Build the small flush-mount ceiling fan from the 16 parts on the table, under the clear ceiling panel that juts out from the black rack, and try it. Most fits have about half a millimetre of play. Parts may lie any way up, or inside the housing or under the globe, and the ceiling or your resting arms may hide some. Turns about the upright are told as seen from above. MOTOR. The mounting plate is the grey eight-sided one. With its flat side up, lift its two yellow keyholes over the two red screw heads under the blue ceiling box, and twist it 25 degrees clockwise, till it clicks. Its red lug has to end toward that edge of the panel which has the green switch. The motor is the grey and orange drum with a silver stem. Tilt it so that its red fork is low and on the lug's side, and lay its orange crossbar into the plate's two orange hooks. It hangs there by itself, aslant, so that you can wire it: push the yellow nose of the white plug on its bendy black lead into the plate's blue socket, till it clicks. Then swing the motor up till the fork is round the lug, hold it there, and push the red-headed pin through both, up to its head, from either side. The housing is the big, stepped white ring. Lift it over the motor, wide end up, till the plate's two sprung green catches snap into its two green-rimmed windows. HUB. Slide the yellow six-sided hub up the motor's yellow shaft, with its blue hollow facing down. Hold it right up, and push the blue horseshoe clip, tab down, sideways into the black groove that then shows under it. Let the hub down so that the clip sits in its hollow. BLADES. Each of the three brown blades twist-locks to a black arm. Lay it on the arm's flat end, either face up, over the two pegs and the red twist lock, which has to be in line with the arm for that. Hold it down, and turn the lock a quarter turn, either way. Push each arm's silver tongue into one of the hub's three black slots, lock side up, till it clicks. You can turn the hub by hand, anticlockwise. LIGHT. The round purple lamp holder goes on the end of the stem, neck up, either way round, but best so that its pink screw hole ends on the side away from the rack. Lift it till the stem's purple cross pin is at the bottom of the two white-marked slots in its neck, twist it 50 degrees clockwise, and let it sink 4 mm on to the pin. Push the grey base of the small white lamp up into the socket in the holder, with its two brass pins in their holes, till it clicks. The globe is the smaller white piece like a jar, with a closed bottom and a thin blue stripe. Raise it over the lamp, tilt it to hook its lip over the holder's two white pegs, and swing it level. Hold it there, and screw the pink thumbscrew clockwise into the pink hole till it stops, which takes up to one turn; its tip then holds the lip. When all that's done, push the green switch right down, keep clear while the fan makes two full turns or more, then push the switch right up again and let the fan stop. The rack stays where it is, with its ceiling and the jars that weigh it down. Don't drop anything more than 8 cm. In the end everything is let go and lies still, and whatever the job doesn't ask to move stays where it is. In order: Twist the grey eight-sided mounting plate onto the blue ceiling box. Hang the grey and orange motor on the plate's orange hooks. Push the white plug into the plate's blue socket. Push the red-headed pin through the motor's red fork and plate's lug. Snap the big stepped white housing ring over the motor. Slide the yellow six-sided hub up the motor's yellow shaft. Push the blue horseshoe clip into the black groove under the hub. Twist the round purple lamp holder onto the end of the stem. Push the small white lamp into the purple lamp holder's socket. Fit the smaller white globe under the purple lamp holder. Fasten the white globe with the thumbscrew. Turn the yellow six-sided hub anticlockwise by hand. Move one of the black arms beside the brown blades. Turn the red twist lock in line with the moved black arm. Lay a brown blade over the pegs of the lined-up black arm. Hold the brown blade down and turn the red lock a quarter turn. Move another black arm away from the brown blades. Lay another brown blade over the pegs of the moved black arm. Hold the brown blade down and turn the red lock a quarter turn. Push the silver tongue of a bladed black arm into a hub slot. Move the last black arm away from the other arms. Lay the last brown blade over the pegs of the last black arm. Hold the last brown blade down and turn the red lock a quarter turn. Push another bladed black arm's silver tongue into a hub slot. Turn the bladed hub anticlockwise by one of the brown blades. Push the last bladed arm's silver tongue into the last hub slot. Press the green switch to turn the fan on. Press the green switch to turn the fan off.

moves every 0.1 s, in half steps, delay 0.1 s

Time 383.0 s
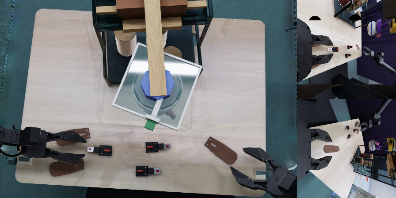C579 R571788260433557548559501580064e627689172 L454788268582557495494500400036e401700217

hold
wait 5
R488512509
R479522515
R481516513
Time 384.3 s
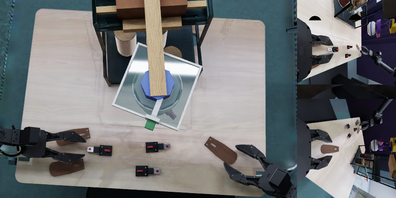C579 R566793263433556549560501580061e623695174 L453788268582557495494500400036e400700217

R492508506
R494510504
R496514502
R494514502
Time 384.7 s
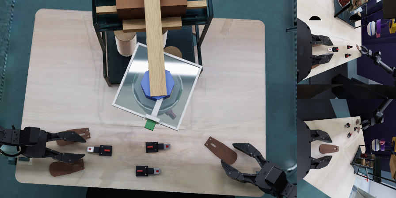C579 R565795265434556549560500580060e621697175 L453788268582557495494500400036e400700217

R496512502
R496506502
R500502500
hold
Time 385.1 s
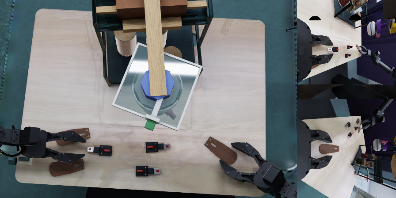C579 R564797265434556549560500580060e620699176 L453788268582557495494500400036e400700217

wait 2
R500504498
R500508498
R498510500
R498510500
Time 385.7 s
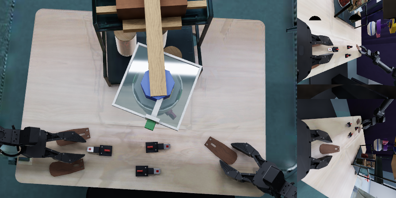C579 R564798265434556549560500580060e619699176 L453788268582557495494500400036e400700217

R498510500
R500500500
R500500500500500500500
hold
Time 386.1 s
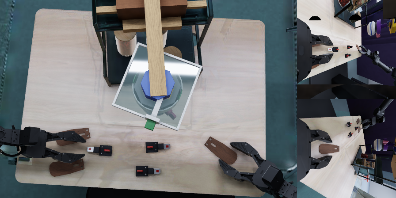C579 R564798265433556549560500580060e619700176 L453788268582557495494500400036e400700217

hold
hold
hold
R502498496500500500491
R504496494498500500491
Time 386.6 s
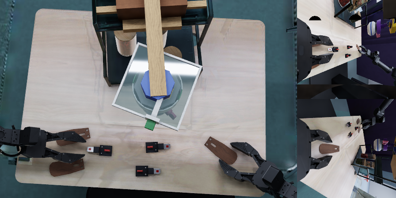C579 R564798265433556550560500580059e619700176 L453788268582557495494500400036e400700217

R504496494498500500483
R504498498500500500487
R502498500500500500481
R502500500500500500486
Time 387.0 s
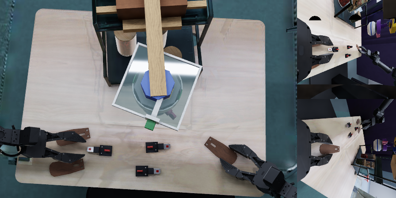C579 R564798265433556549560501580045e619699176 L453788268582557495494500400036e400700217

R502500500500500500487
R502500500500500500487
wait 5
R498472500 L502498500501500514500
R496446500 L506496498501500528500
R468442501502496504490 L514488493501504530500
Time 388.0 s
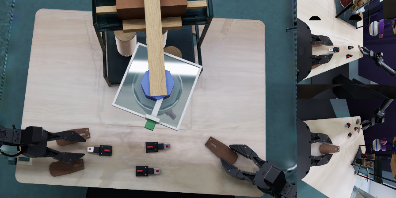C579 R564795265433556549560501580045e621698175 L453788269578563496495500400036e397696216

R442458499502494508490 L522486489499504528500
R444474500500494508490 L518488491501504520500
R440482503500494508490 L518488493501504516500
R430482505502494510490 L518494493501500520500
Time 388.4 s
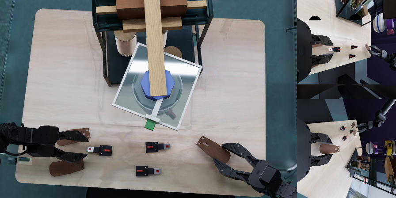C579 R556788265430553547557503582045e622695174 L455787268565576495494499400036e389684216

R420478506505494512490 L520492495501502522500
R444486504502496508490e492514510 L516492495501502512500
R444486504502494508490e493514514 L516490499503502512500
R436484505502494508490 L514494499501500518500
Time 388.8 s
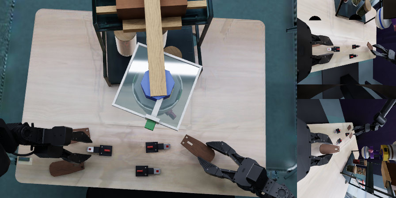C579 R543785266425548545554505584045e619699175 L457786268554584496494499400036e387679217

R422482505502492510490 L524490499503502520500
R444486502502494508490 L520492499503502514500
R446486504502494506490 L522492499503502512500
R436488503502492506490 L520494499501500518500
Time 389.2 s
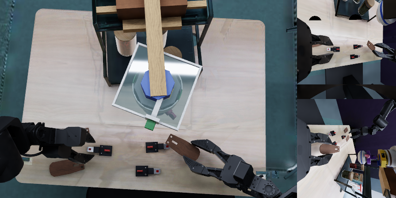C579 R532782266421544542550507587045e616703178 L460785268543590496494499400036e387678218

R418482504502490508490 L530492497501500518500
R444486502502492506490 L526492499502502510500
R444486502502492504490 L526496499503502512500
R434488501502488502490 L522500501503500520500
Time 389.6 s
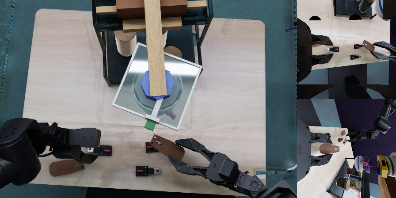C579 R520781266417541538544508589045e612707180 L462784268531595497494499400036e389683219

R418484500502486504490e479522531 L536496496503502518500
R444486502502490504490e489514525 L526496497502502510500
R446496500504488500490 L518498497
R436506497502482494490 L504500502
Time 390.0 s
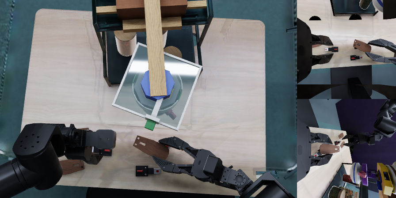C579 R508779266413539531537507593045e608710185 L466784267521598499494500400036e393689220

R422502497502480496490 L504500500
R430506503504480492490
R442516501503480488490
R454514502504482490490
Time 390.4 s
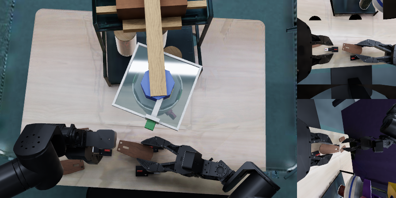C579 R495782265413545519524505597045e603714192 L466784267521598499494500400036e393690221

R464510502504486492490
R474514503502488490490
R478514503502490492490
R482510507502492492490
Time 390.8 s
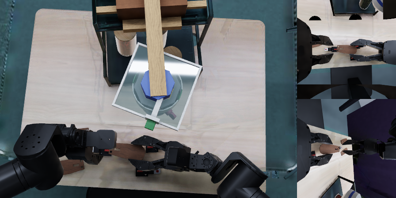C579 R489785265415551511514502599045e599717198 L466784267521598499494500400036e393690221

R486510503502492494490e495502526
R488504503502494496490e497502522
R492506502502494494490
R492508500502494494490
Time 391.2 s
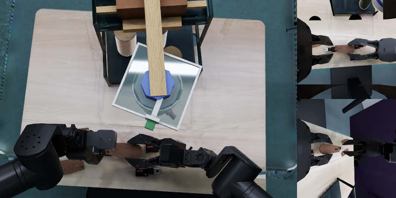C579 R487788266417555508510501600045e598717202 L466784267521598499494500400036e393690221

R488504503502494496490
R490506500
R494502502
R496500500
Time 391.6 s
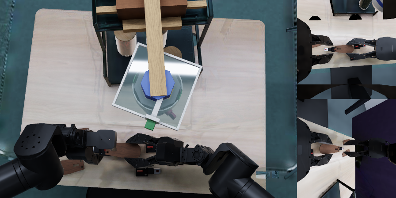C579 R486789266418557505507501600045e597718204 L466784267521598499494500400036e393690221

R496496500
R496496500
R496496500
R496498500
R496498500
R496498498
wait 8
R492504500502498498490
R486506501
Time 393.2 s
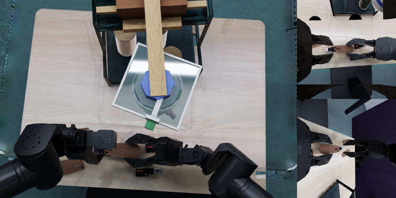C579 R486789266418557505507500600045e596718205 L466784267521598499494500400036e393690221

R484508501
R494506502
R494506502
R490506502
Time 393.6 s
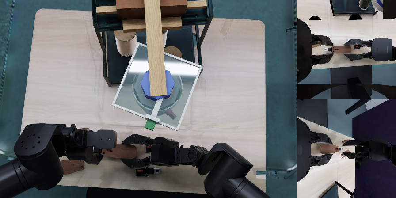C579 R483790266418557505506500600045e594718205 L466784267521598499494500400036e393690221

R486508501500498498490
R490508500
R496504502
hold
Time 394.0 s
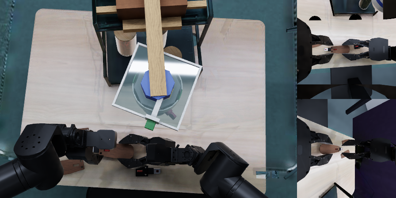C579 R481791266419558505505499600045e592719206 L466784267521598499494500400036e393690221

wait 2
R502508502
R500512500
R500514500
R500514500
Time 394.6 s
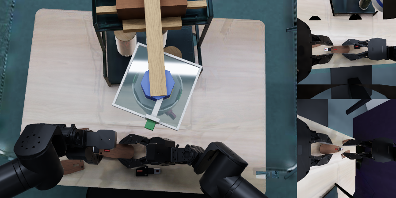C579 R481792266419558504505500600045e592719207 L466784267521598499494500400036e393690221

R502516502
R502516502
R500514502
R500514502
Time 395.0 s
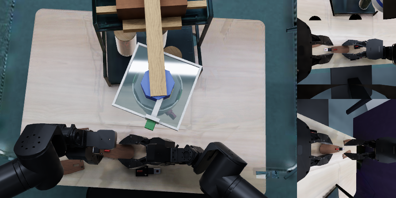C579 R481795266419558504505500600045e591719207 L466784267521598499494500400036e393690221

R500510502e504498510
R504506500e508498508
R506504500
R506504500
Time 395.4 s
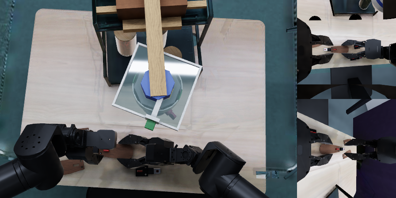C579 R480796266418558504505499600045e590719209 L466784267521598499494500400036e393690221

R504504500
R504504500
R504504500
R504504500
R506504500
R504504500
R504504500
R504504500
R504504500
R504504500
R504504500
R500500500
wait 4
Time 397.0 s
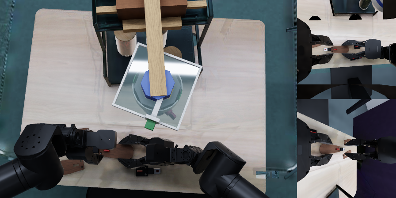C579 R480796266419558504505500600045e591719209 L467784267521598499494500400036e393690221

L510518500500500500491
L516534499500500500491
L512532495498500500493
L506526498498498502491
L504524500500498502493
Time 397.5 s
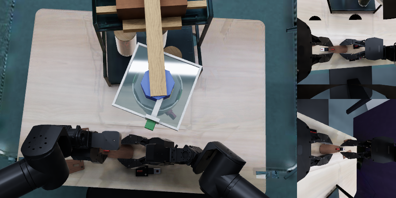C579 R480796266419558504505500600045e591719209 L469789267521598499494500400027e396694221

L504524498500500500495
L500520500
R500500500500500502514 L498518498
L498514498
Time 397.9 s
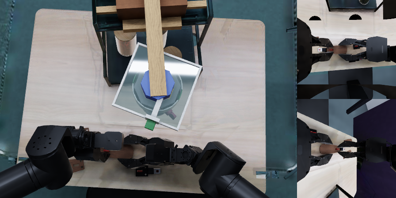C579 R480796266419558504505499600045e591719209 L471792267521598499494501400022e397696221

Re506498510 L498514498
R498496502500500500495e507498512 L498514498
R498498500500498500492 L496514498
R494496500500500502493 L496508500
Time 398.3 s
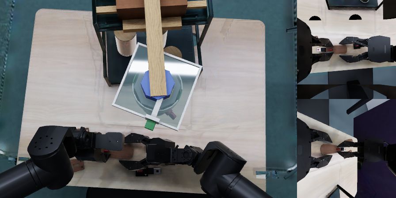C579 R481797266419558504505500600054e592719210 L471795267521598499494501400022e398697220

R496498500 L496504498
R494498500
R494496500
R494494500
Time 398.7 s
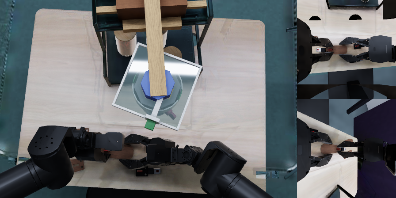C579 R481797266419559504505499600049e592719210 L471795267521598499494501400022e398697220

R494494500
R494494500
R494494500
R494494500
R494496500
R496498500
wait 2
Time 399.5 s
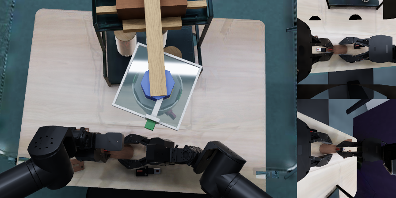C579 R481797266419558504505500600049e591719210 L470795267521598499494500400022e398697220

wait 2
L500502500
L500504500
L502506500
L504506500
L504504500
L504504502
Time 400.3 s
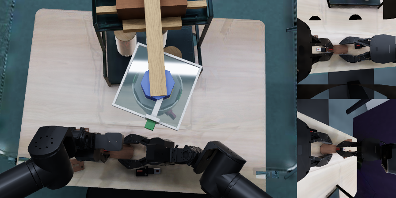C579 R481797266419558504505500600049e591719210 L470796267521598499494500400022e398697220

L504504502
L500500500
hold
L500498500
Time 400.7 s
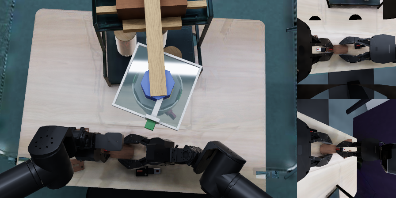C579 R481797266419558504505500600049e591719210 L470797267521598499494500400022e399697220

L500496500
hold
hold
hold
L502498500500500500487
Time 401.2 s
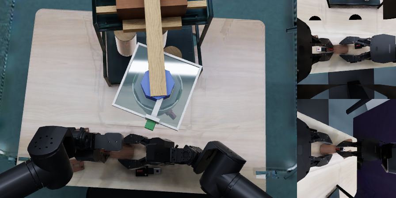C579 R481797266419558504505500600049e591719210 L470796267521598499494500400022e398697220

L502498500500500500487
L502500502500508500482
L502500502500516500489
L498502502500528500495
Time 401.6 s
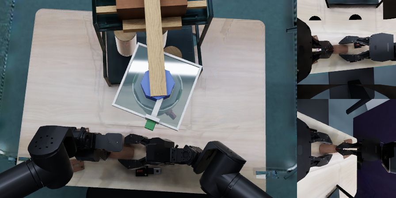C579 R481797266419558504505500600049e591719210 L470796267521598498490500401006e398697221

L498502504500536500500
L498502504500540500500
L498502504502540502496
L496502504502540502496
